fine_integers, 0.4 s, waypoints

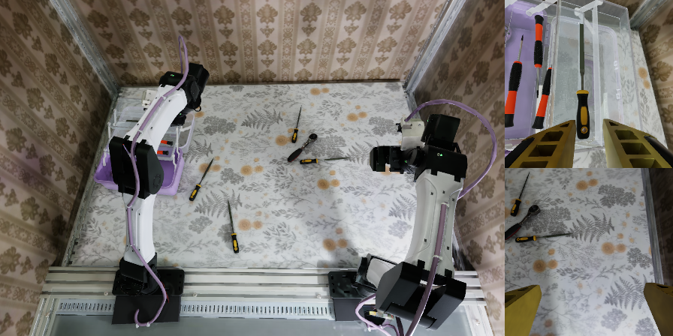R 281 -370 226, 57 -1 -82, 0 -100 1, 93. L 478 281 171, 30 61 -73, 95 -10 31, 22. Camera -150 -38 954, 48 5 -87, 2 -100 -5
28084,-37025,22610,29950,35,9275,9291,47761,28101,17090,-19217,-19408,-10161,2152

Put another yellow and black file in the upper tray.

28091,-37012,22594,29948,50,9264,9300,35176,20789,16026,-25064,-15238,-7098,2170
